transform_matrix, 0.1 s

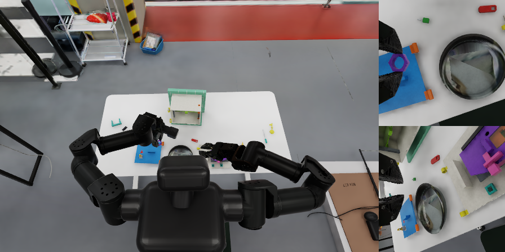R 351 -79 142, 36 62 -70, -87 49 -1, 19. L 409 163 109, 0 1 -100, -94 34 0, 29. Camera -122 -30 1256, 49 1 -87, 1 -100 -1
right matrix: -0.343 -0.869 0.356 0.351 -0.611 0.494 0.618 -0.079 -0.713 -0.006 -0.701 0.142; gripper: 0.019
left matrix: -0.340 -0.940 -0.002 0.409 -0.940 0.340 0.010 0.163 -0.008 0.005 -1.000 0.109; gripper: 0.029

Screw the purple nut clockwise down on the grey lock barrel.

right matrix: -0.342 -0.870 0.357 0.351 -0.611 0.494 0.619 -0.079 -0.714 -0.007 -0.700 0.142
left matrix: -0.182 -0.983 -0.003 0.400 -0.983 0.182 0.001 0.183 -0.001 0.003 -1.000 0.101; gripper: 0.000
